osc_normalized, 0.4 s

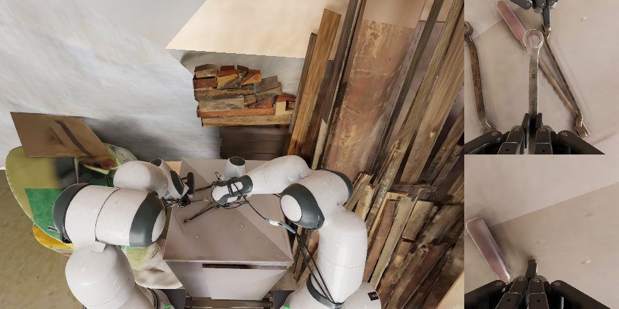R 464 53 35, -11 23 -97, -90 -43 0, 1. L 455 215 73, 3 -26 -97, -99 -14 0, 11. Camera -61 11 1107, 63 -2 -78, 1 -100 3

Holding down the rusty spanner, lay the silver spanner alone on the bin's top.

[-0.016, -0.029, 0.199, 0.000, 0.000, 0.000, 1.00, -0.160, -0.166, 0.029, 0.026, 0.000, -0.057, 1.00]
